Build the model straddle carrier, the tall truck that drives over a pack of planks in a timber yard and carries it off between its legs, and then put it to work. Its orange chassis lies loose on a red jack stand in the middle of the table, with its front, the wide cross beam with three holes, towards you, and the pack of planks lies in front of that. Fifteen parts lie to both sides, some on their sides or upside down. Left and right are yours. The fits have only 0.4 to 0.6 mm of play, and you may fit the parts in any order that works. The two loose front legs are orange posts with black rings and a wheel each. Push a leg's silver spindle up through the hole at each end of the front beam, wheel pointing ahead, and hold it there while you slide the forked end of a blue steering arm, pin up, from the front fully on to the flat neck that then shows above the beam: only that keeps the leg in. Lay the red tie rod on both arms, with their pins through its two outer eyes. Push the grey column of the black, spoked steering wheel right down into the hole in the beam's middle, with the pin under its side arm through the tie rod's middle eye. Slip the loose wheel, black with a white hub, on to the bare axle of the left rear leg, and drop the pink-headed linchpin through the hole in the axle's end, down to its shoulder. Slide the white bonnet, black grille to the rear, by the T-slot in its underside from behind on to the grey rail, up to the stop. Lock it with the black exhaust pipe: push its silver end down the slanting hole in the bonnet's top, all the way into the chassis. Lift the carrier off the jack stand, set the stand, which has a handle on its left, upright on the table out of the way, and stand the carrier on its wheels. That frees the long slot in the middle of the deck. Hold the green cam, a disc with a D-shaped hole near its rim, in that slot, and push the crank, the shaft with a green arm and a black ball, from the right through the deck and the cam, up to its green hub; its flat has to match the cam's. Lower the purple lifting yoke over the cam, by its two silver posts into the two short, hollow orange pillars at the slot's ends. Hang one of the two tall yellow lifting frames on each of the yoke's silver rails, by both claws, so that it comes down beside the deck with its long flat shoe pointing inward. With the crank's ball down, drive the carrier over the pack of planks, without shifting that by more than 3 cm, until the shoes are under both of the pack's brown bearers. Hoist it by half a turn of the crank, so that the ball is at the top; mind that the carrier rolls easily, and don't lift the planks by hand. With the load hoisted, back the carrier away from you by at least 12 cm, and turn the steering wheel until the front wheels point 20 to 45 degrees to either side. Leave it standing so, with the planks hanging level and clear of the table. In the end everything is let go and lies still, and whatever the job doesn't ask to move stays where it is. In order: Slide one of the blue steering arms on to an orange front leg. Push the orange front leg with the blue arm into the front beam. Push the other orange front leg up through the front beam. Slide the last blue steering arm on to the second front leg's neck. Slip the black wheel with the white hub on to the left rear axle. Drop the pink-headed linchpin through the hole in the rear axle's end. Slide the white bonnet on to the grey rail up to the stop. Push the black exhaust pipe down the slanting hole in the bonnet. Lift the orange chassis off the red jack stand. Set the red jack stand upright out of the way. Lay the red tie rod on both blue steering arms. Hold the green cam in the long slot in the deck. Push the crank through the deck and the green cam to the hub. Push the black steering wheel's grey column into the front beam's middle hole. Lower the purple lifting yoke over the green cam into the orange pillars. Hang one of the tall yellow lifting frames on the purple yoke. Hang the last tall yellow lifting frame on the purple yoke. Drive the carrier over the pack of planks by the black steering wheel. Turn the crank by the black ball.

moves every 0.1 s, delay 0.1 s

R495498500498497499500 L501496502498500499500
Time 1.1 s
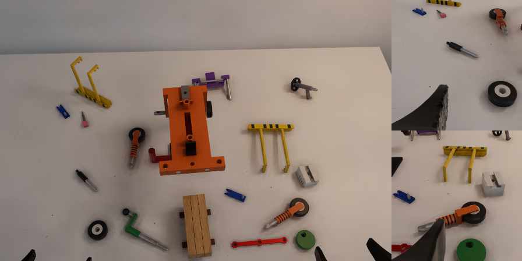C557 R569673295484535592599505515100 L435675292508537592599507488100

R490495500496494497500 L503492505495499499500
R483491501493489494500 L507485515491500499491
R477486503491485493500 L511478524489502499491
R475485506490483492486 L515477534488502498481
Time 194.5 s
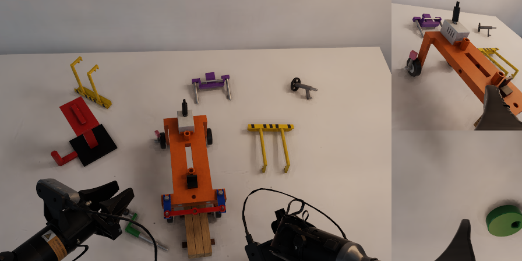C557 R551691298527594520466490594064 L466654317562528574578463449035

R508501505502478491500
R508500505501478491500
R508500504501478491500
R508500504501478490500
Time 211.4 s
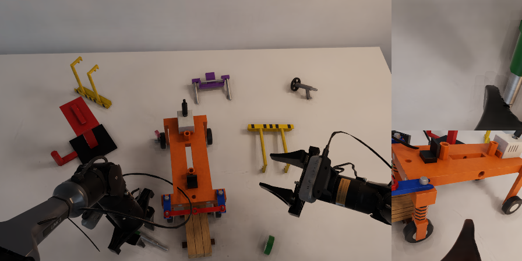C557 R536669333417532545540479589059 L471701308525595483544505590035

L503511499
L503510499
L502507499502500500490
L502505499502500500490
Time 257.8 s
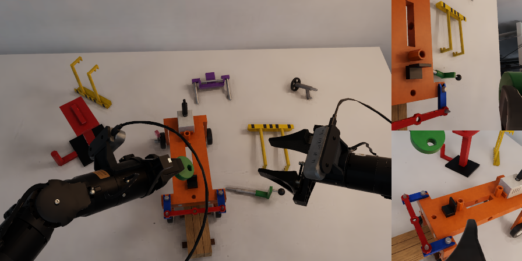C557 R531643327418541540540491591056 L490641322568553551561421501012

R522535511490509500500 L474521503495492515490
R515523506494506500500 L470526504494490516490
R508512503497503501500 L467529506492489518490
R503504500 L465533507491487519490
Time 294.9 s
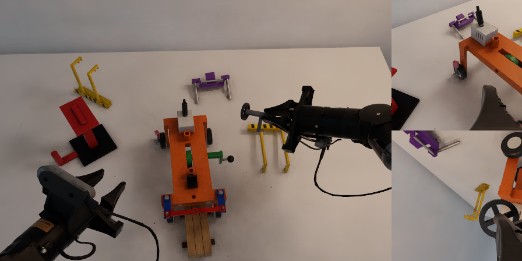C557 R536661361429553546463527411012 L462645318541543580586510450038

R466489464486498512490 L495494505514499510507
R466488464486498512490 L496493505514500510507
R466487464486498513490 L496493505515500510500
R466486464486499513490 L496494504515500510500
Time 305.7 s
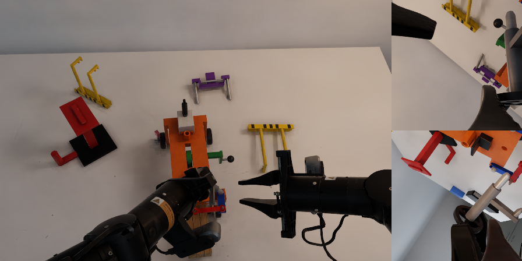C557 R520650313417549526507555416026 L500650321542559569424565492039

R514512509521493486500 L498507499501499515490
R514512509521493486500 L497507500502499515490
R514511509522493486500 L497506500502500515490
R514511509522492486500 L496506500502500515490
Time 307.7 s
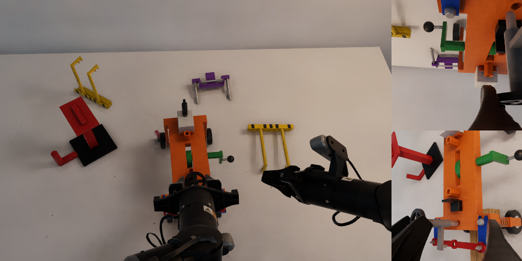C557 R534658323433558547568573506026 L498658323498565576400505493039

R511507507508499491500 L497500501501500504490
R509505506506500494500 L497500500501500503490
R507504504504501496500
R505504503502501497500
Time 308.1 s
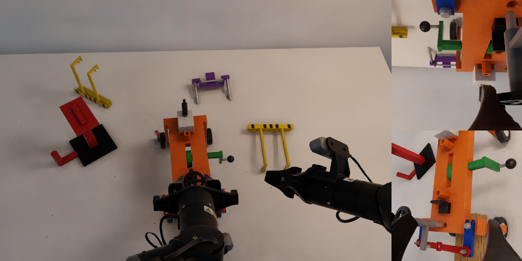C557 R536659324436559549572568513026 L497658323496564577400502493039

R505503503501502498500
R505502503
R505502503
R504502502
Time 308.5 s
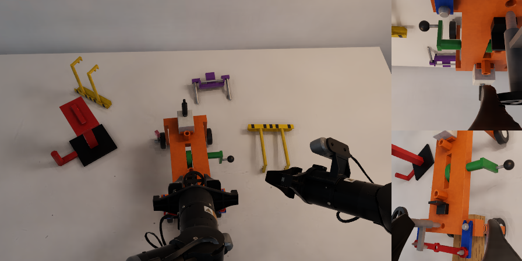C557 R536660325436559550573567513026 L497658323496564577400502493039

R502501501
R501501501
hold
hold
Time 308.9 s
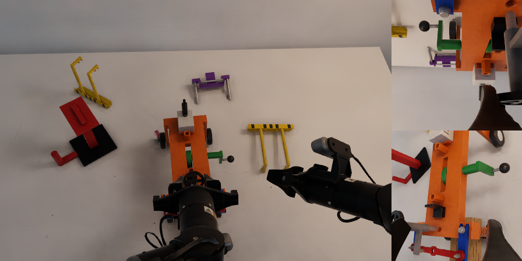C557 R537660325437559551573567513026 L497658323496564577400502493039

hold
L499501500500499501490
hold
L499503500
L500504501
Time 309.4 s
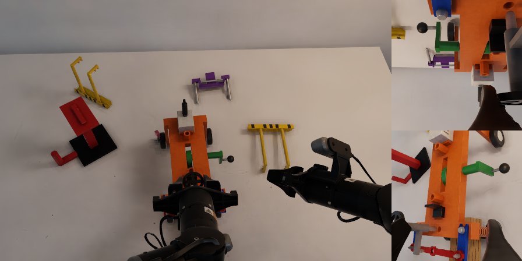C557 R537660325438559551573567513026 L497658323495564577400501493039

L501504501
L501505500
L501504500
L501504500
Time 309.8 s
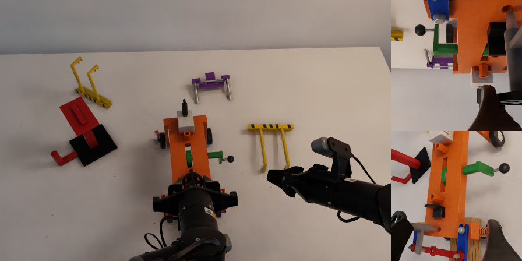C557 R537660325438559551573567513026 L497660323494564577400499493039

L502504500
L502504500
L503503500
L503503500
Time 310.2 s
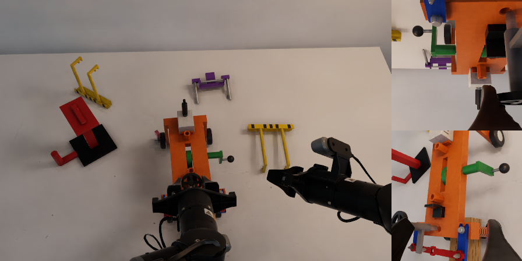C557 R537660325438559551573567513026 L496660323493563577400499492039

L503503500
L503503500
L503503500
L503503500
L502503500
L501503500
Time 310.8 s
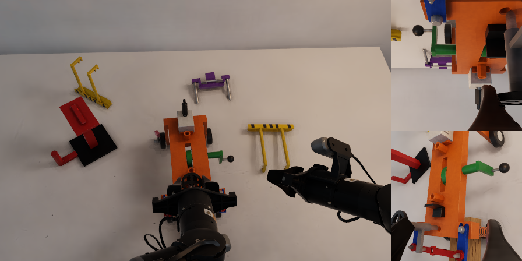C557 R537660325438559551573567513026 L496660324494563577400500492039

L501502500
L501502499
L500502499
L500502500
L501502500
L500502499
L500502499
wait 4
L500499500
L500496500
L500494500
L500492500
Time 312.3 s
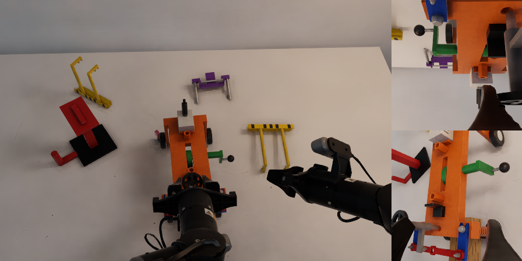C557 R537660325438559551573567513026 L497660324494563578400500492039

L500492500
L500492500
L499492501
L498491502
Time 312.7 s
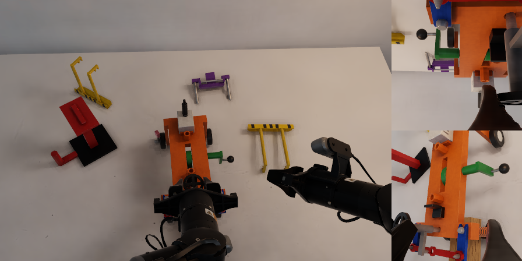C557 R537660325438559551573567513026 L497661323495565576400500493039

L498489502
L498489502
L498490502
L498492502
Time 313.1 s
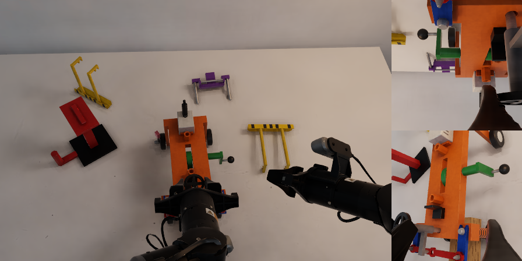C557 R537660325438559551573567513026 L498660323495565576400500493039

L498494501
L498496501
L498497501
L499498500
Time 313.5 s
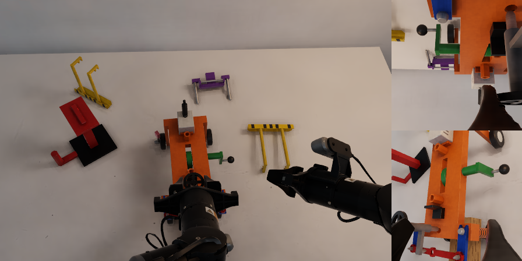C557 R537660325438559551573567513026 L497659323495564576400501492039

hold
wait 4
L500501499500499500490
L501501498
L501502498500498500490
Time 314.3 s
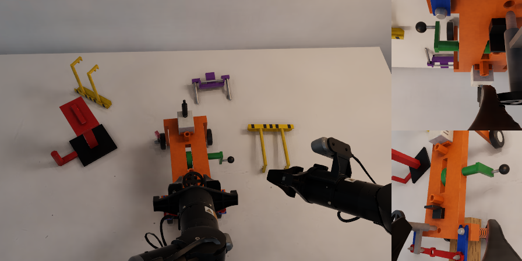C557 R537660325438559551573567513026 L497659323494564577400500492039

L501502498
L501502499
L502502500
L502502500
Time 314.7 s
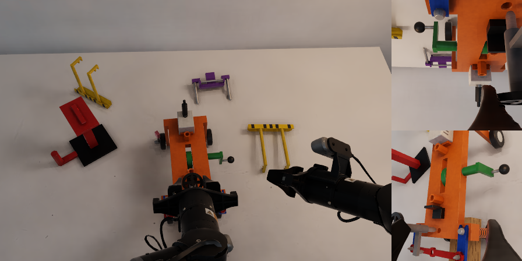C557 R537660325438559551573567513026 L497659323493563577400500491039

L502502500
L502503500
L501503500
L501503500
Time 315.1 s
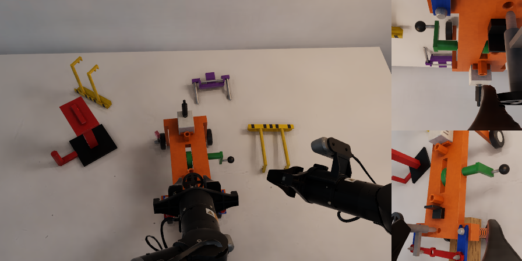C557 R537660325438559551573567513026 L497659323493563577400501491039

hold
hold
hold
hold
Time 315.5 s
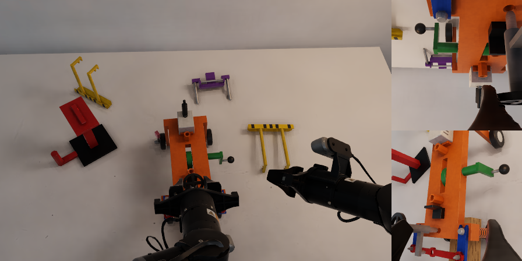C557 R537660325438559551573567513026 L497659323493563577400501491039

hold
L500499500
hold
L500500500
L500501500
L500502500
L500503500
L500504500
L500505500
L500505500
L500506500
L500506500
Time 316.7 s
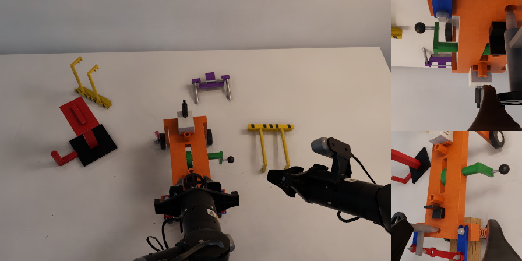C557 R537660325438559551573567513026 L497659323493563577401501490039

L500505500
L501504500
L501504500
L501503500
L501503500
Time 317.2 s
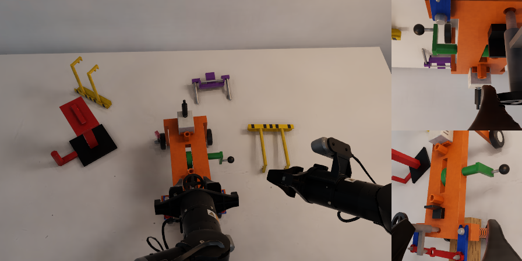C557 R537660325438559551574567513026 L497660323492563577401500490039

L501502500
hold
hold
hold
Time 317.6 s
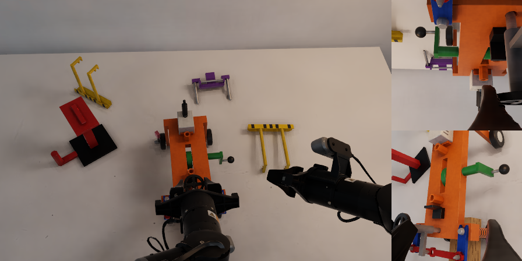C557 R537660325438559551574567513026 L497661323493564577400500491039

hold
L499501500500499501508
L499502500
L500504500
L499505500
L499506500
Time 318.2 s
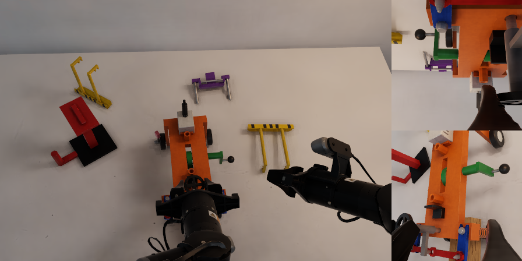C557 R537660325438559551574567513026 L497662323492564577400500490039

L499506500
L500506500
L500506500
L500504500
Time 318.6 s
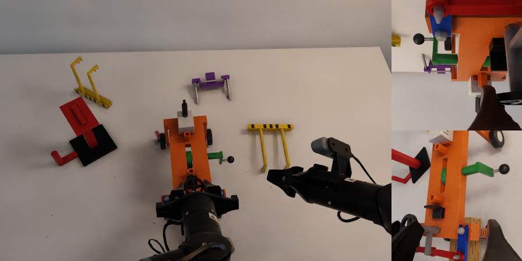C557 R537660325438559551574567513026 L497664323492564577401500490039

L500502500
hold
hold
hold
R501501512499499496500 L500499500500500500514
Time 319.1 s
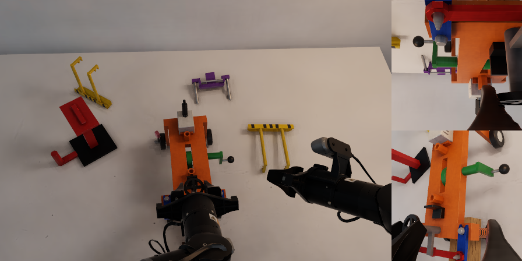C557 R537660325438559551574567513026 L497664323492564577401500490039

R502501525497499493500 L500499500500500500512
R502504537496500489500 L500495495500500500507
R502506542495500488500 L501492491
R502509543496501487500 L501488487
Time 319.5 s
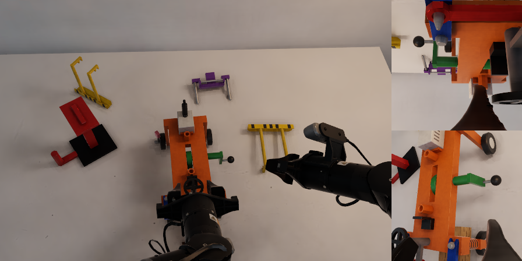C557 R537661333442566548579560513026 L498664322492563577400500490051

R501511544497501486500 L499488488499499497500
R499513544499502486500 L498487489497498494500
R499514544500502486500 L498488491496498492500
R500510531500502490500 L499490493497498494500
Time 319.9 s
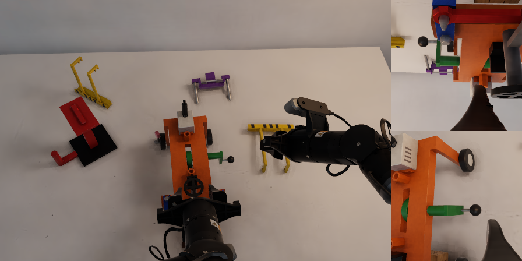C557 R537666347453576545587547512026 L498663320493564576401502490051

R499510531501503491500 L500491493496498492500
R498511535503503490500 L500490494495498490500
R497513542504504488500 L500490493495498488500
R499509531504503491500 L501491495496498491500
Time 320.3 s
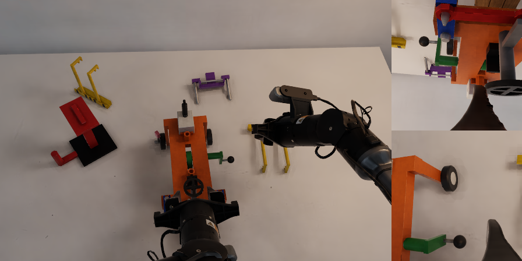C557 R536671358463581546593536511026 L497661318496568574401507488051

R499508532505504491505 L502491495496498490500
R498509536507504491505 L501491494494498489500
R498511544508505489500 L501490494494497486500
R499508532507504492500 L501491495495498489500
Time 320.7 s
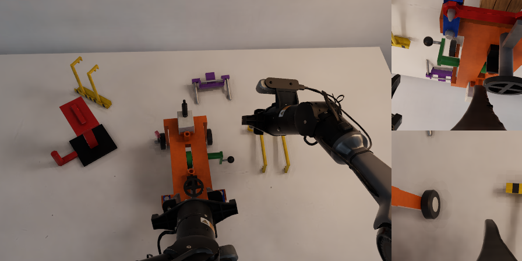C557 R536676368474582551597524510030 L497660316500571570402515485051

R499507532508504493500 L502491494495497488500
R497507536510504493500 L501491493494496487500
R497509544513505492500 L501490493493495484500
R497505532510503494500 L501491495494497487500
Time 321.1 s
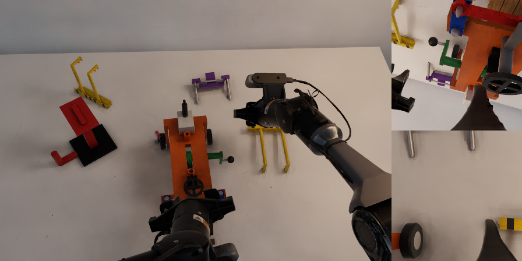C557 R535681379485580557599513508030 L497659315505574567405524481051

R495506532511502495500 L501491494494496487500
R491507535512501495500 L500491494493495486500
R489509541515501495500 L500491493493495485500
R482513538515498497500 L500491493492494484500
